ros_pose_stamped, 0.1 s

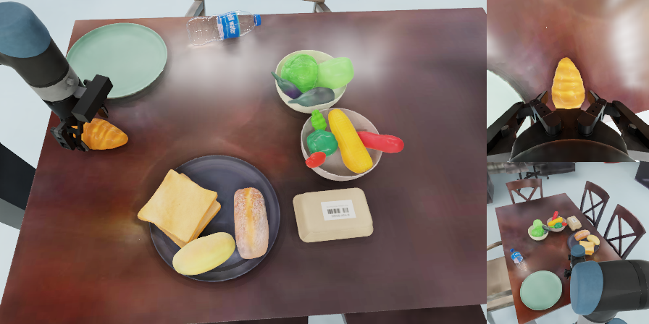R 392 1 25, 0 0 -100, -35 -94 0, 85. Camera 702 -400 630, 4 45 -89, 100 -6 1
pose: {position: {x: 0.3916, y: 0.0013, z: 0.0246}, orientation: {x: -0.984, y: 0.177, z: 0.000, w: 0.002}}
gripper: {position: 0.0850}

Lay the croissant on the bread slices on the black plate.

pose: {position: {x: 0.3915, y: 0.0013, z: 0.0160}, orientation: {x: -0.984, y: 0.177, z: 0.001, w: 0.003}}
gripper: {position: 0.0810}
